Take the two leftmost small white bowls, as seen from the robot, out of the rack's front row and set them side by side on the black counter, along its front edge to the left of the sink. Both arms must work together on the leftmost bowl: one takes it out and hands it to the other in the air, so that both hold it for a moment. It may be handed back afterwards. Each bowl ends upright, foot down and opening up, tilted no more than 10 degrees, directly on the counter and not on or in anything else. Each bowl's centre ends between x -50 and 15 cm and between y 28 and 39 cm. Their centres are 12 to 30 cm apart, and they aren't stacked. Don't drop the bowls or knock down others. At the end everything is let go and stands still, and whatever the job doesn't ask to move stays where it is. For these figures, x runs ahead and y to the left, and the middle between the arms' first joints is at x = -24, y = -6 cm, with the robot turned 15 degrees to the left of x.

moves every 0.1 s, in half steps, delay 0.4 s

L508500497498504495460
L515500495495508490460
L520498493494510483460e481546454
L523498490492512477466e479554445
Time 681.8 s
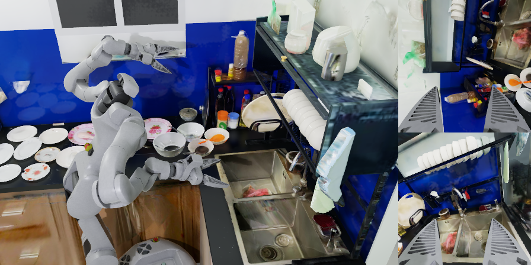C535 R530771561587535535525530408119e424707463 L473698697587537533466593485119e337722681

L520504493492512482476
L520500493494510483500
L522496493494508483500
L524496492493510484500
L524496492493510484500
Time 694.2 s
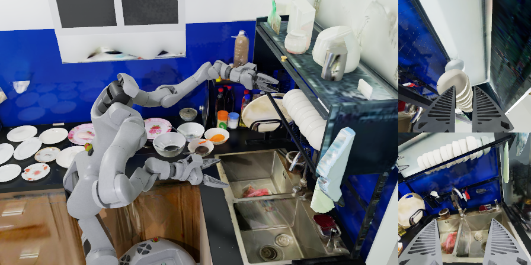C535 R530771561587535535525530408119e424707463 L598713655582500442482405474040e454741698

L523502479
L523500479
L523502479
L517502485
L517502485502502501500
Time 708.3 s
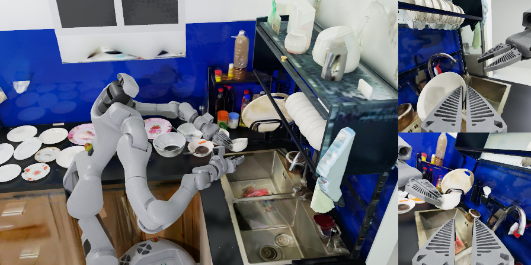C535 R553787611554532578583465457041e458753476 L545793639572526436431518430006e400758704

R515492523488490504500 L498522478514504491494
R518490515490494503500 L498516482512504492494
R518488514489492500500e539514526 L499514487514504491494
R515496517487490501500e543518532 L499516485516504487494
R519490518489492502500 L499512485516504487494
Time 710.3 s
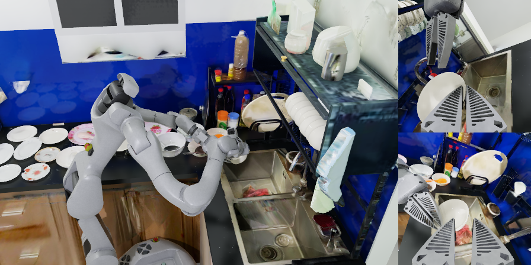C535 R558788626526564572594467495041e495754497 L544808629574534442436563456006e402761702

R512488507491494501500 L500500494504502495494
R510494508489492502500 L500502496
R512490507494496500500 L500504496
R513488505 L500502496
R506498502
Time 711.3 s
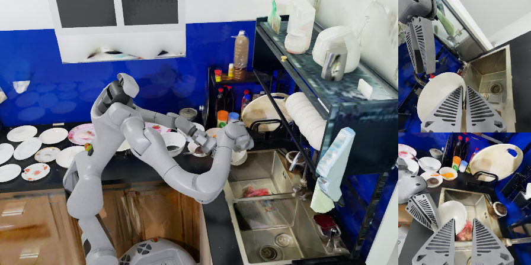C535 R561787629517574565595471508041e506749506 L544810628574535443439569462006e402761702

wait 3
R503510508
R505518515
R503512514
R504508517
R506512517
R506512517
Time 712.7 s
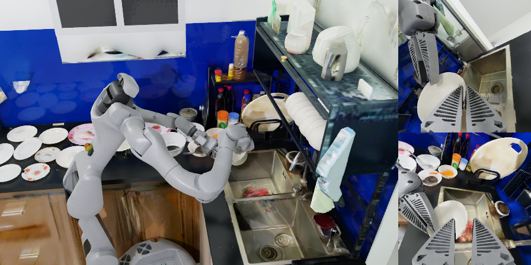C535 R562793633517574564596472508041e506751510 L544810628574534443439569462006e402761702

R503504510
R503502508
R505502508
R505504510
R505504510
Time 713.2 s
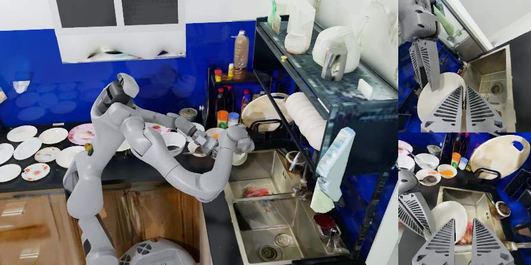C535 R563795635517574565596472508041e507753512 L544810628574534443439569462006e402761702

R503504510
R503502510500500500500
R505504510
R505504508
R502504507
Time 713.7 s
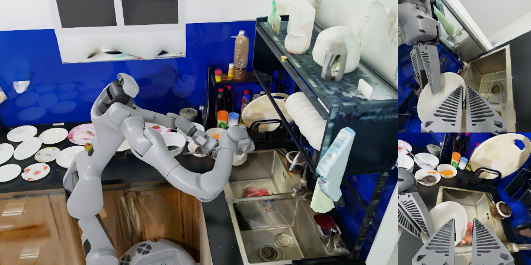C535 R563797636517574565596472508041e507753513 L544810628574534443439569462006e402761702

R503504508
R503504508
R502500507500500500460
R500496504500500500460
R502496501501500498480
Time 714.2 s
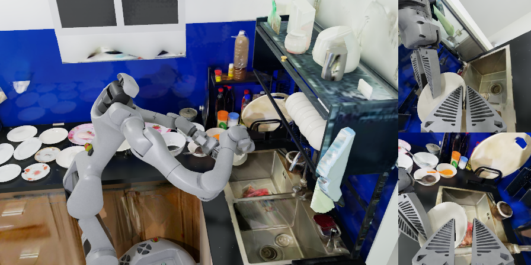C535 R564799638517575564596472507041e507754515 L544810628574534443439569462006e402761702

R497500501502498501491
R497500501502498501491
R497500501502500501491
hold
hold
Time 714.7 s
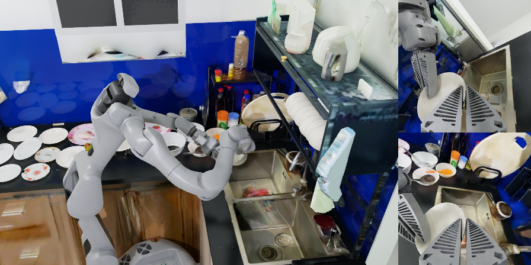C535 R565799639517575564596471507009e507754516 L544809627574534443439569462006e402761702

hold
hold
L501500503500500500536
L501500503500500500536
L500500500500500500526
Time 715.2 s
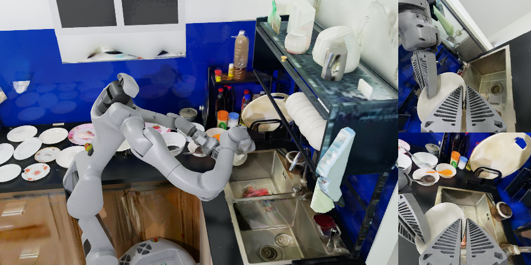C535 R565799639517574565596471507009e507754515 L544810627574534443439569462006e402761702

L498500499500500500505
hold
hold
hold
L492494505
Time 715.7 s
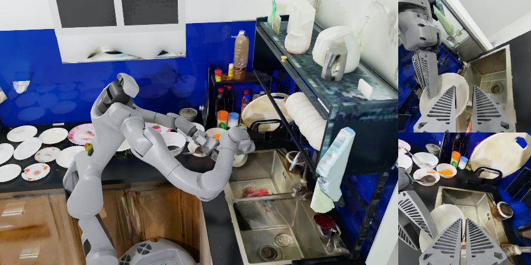C535 R564799639517574565596472508008e507754515 L544810628574534443439569462040e402761702

L483488511
L481492510
R500502500 L479494509
R497506501 L477488510
R496508500 L475488510
R496508500 L475488510
R496508499 L475488510
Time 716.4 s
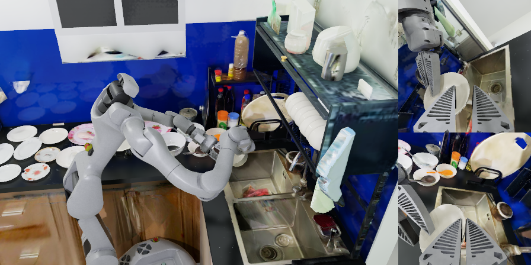C535 R564799639517574565596472508008e507754515 L542808630575534443439570462040e399759703

R498508499 L475490510
R496512500 L477488510497500501500
R494514500 L480486512497500503500
R489516500 L480486512496500505500
R492518499 L480486514
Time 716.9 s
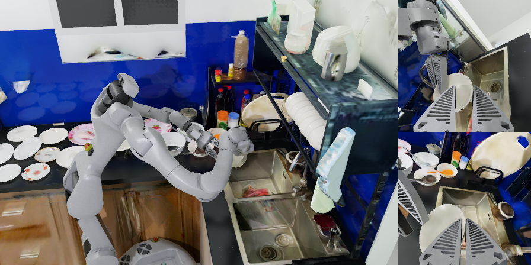C535 R563801639517574565596472508008e506755515 L536804633575534443439570462040e394754706

R492518499 L480488514497500503500
R492518499 L479488511494500504500e480488501
R492518499 L481488510494500504500e481490499
R489520500 L486488508493500506500
R485522501 L494484510492500505500
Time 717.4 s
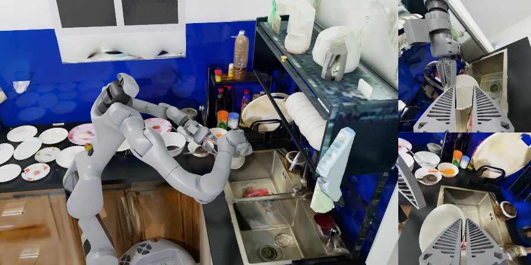C535 R561804639517574565596472507008e505757514 L533799638575534443439568459040e390748708

R482524502499500502493 L498482516492500505500
R480526501 L499482519491498507500
R480526503 L500480517491498507500
R478526502501500503493 L497484518491498507500
R480526501 L499486519493498506500
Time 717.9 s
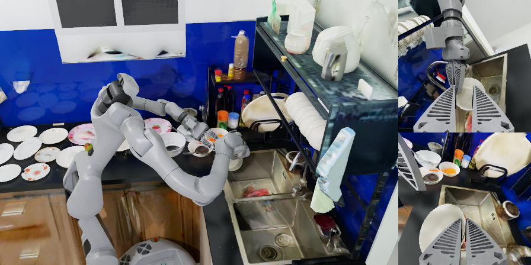C535 R558807639517574565596472507008e503759513 L530794641574533442437563455040e387745708

R479520505501500503493 L502488516493498506500
R478514507501500503493 L506486517493498506500
R475514510502500505493 L512482520492498505500
R476514508 L512480520492498505500
R476514508502502505493 L512478520492498505500
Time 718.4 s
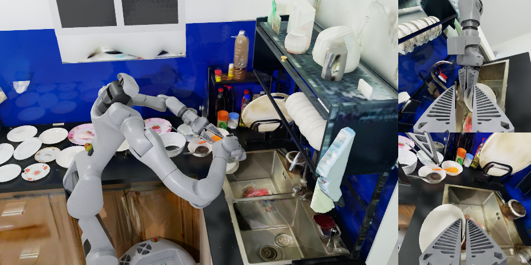C535 R554813640516574566596473507008e500762513 L531788645574531440435556449040e387742709

R476514508 L512478520492498505500
R476516506500500504493 L514478520493498506500
R476514506 L512480520493498506500
R474514507502500505493 L512480520494498504500e504506500
R469514507502502505493 L512480520492498503500e505508498
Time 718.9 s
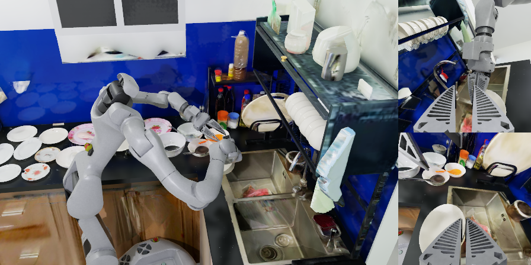C535 R548815642514573567597476506008e497764513 L533783650573530439433549444040e388742710

R470510510502502505493 L512478518490498505500
R470510512504500506493 L512478518492498505500
R472510511504500506493 L511478517492498505500
R470510510502500505493 L511478517492498505500
R470508512502502505493 L512478520493498506500
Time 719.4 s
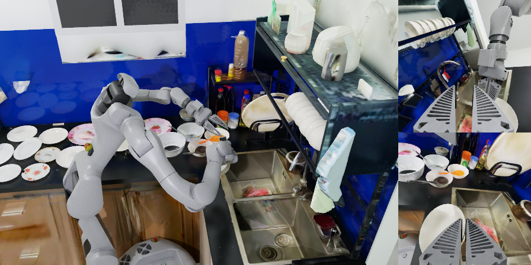C535 R542818644512572568598479505008e495767513 L535778654573529438432542440040e390742710

R470510510502502505493 L512476520492498505500
R481508505 L508484512
R481506505501500503493 L509486510497498503500
R477506508502502505493 L510482508494498504500
R470510510504502506493 L512478509492498505500
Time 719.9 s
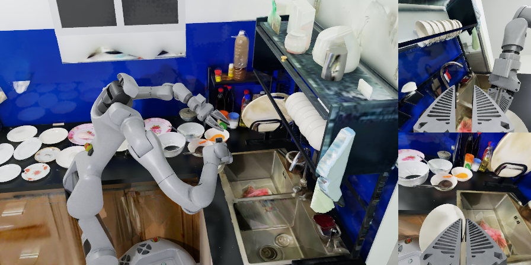C535 R536820647509570571599483504008e492769513 L538773658572528437431534436040e392741711

R470512510502500505493 L513478510492498505500
R468510511502500505493 L513480510492498505500
R469508514504500506493 L512480509492500505500
R468510511503500508493 L512480509492500505500
R472508513502500505493 L513476510492498505500
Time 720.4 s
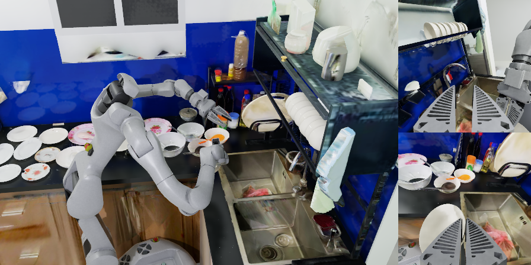C535 R531821648507569572599487503008e489772513 L541768661573527437431528433040e394740712

R480506507 L509484505494498504500
R478506507503500503493 L508486501494500504500e511510498
R471510508502502505493 L513484499492500503500e515512499
R468510511502502505493 L517476500492498503500
R470508512502500505493 L516476498492498505500
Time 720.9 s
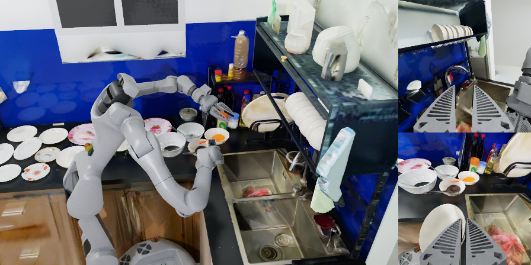C535 R524823651505567574600491502008e486774514 L544762663573525436431521430040e397740713

R470510510502500507493 L515478499492498505500
R468510511503500508493 L517478500492498505500
R468510511504502506493 L517476500492498505500
R470510510502502505493 L517474500492498505500
R477506508 L513484501495498502500
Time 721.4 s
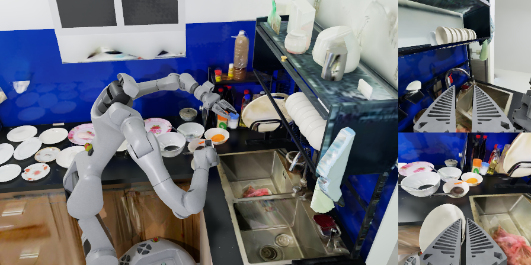C535 R518824654503566575600494501008e482777514 L547758663572524435431514429040e400740713

R479506509503500503493 L513484499495498502500
R473510509502500505493 L515482495492498505500
R468510511502500505493 L517478494490498505500
R465510512502500505493 L517476494492500505500
R463512512503500508493 L518476492492500505500
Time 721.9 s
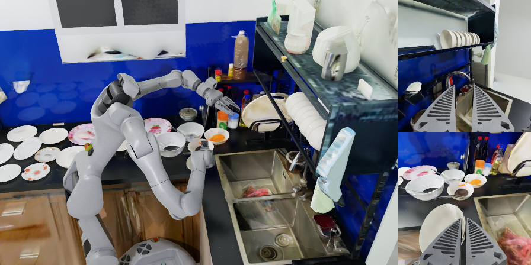C535 R512826656501564577600498500008e479779515 L550753663573523435432507427040e404740713

R463510513503500508493 L519472495492498505500
R465512512502500505493 L517476494492498505500
R465512512502500505493 L517476494492498505500
R476510508 L513484494495498502500e517510496
R476510508502500505493 L513484494495500502500e517510496
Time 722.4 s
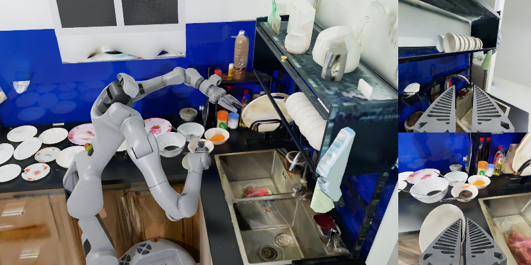C535 R506827658499561579600502499008e475781515 L554748662572521434433498426040e409740714

R471512508 L516482493492500503500
R466512510502500505493 L516476493490498505500
R466510510502500505493 L516476491492498505500
R468512511502500505493 L518478492492500505500
R468514511502500505493 L518476492492500505500
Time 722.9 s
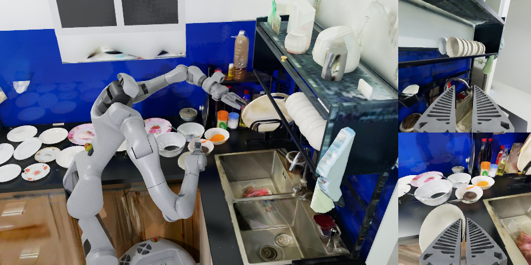C535 R500828661497559580600506499008e471782516 L558743661573520434434492425040e414741713

R468512511502500505493 L517474494492498505500
R468512511502500505493 L517474494492498505500
R478510507 L511484494494500504500
R478512507499500504493 L511486494495500502500
R475512510 L514482492492498503500
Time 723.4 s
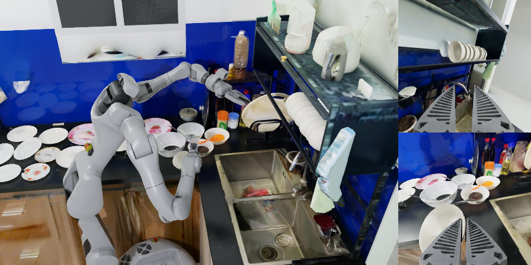C535 R493830663495557582599510499008e467784517 L562737659573518434436483425040e419741713

R469514509496500505493 L516480491492498505500
R469516509496500505493 L516478491492500505500
R466514510 L516476491490500505500
R465514508496498505493 L516478491490498505500
R467514507496500505493 L516478491492498505500
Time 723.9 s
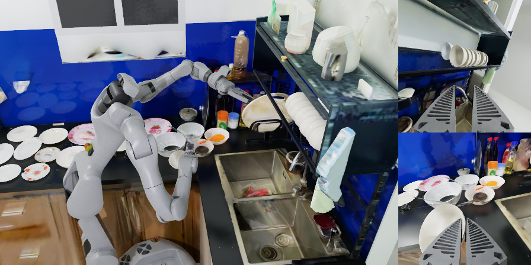C535 R488831666494556582599513499008e464785518 L566733658574516434438477425040e424740712

R467514509496500505493e478510519 L516476491492500505500
R474512507 L511482494495500502500
R476512508497498503493 L511488494494500504500
R476516508494498504493 L514486491492500505500
R470518510492498503493 L517484489492498505500
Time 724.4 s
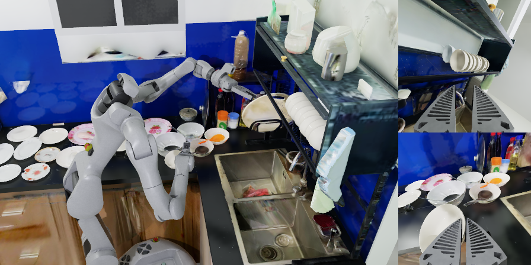C535 R482833668492558581599516498008e461787521 L570728657574515434441468426040e429740711

R472514513492500503493 L518484488492498505500
R469512514494500504493 L517482489489500506500
R467514513494498504493 L516478491489500506500
R466516510493498506493 L516478491490498505500
R477510508 L510484491495500502500
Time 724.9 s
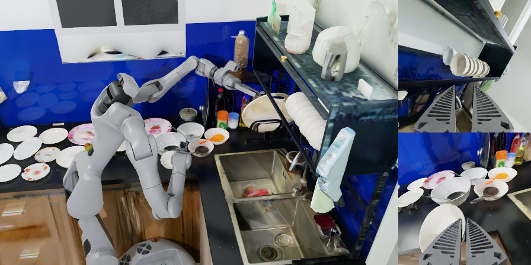C535 R476836671490560579598519498008e458788526 L574724656574513435443461427040e434739710

R479512511495498502493 L513490490492500503500e510486502
R474518511492498503493 L517490489489498506500e513486501
R473518513492498505493 L520486497489496506500
R473516515493498506493 L520486493489498506500
R473516515494498504493 L518488488489500506500
